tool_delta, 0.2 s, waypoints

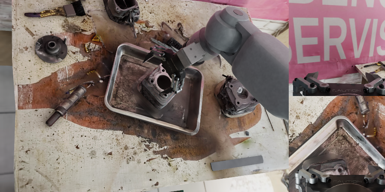R 304 732 382, -23 97 2, -58 -15 80, 101. L -349 594 226, 15 25 96, 99 -1 -16, 101. Camera 847, 33 86 38, 93 -36 0

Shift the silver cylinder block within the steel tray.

R474506489513488485500
